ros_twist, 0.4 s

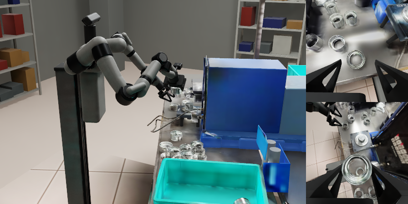R 426 107 270, 16 60 -79, 97 -25 1, 68. L 380 485 80, 70 -12 -71, -18 -98 0, 89. Camera 499 -1749 869, -10 93 -34, 99 11 0

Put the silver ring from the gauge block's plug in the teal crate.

right_twist: {linear: {x: -0.001, y: -0.006, z: 0.001}, angular: {x: 0.00, y: 0.00, z: 0.00}}
right_gripper: {position: 0.050}
left_twist: {linear: {x: 0.000, y: 0.000, z: 0.000}, angular: {x: 0.00, y: 0.00, z: 0.00}}
left_gripper: {position: 0.090}
